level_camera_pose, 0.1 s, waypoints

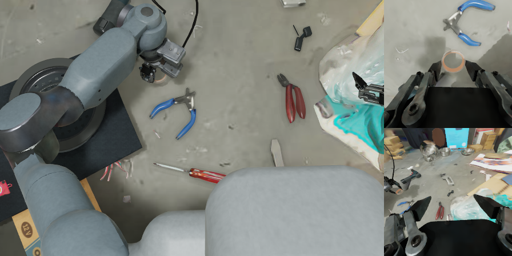R 407 1008 379, -24 59 77, 96 1 29, 101. L -97 1263 457, 1 100 1, -49 2 -87, 55. Camera 1373, 0 97 23, 100 0 0
R602752345476559577596501529101 L476816364501600501451502413055

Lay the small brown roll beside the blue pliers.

L474829364500600500453500412014
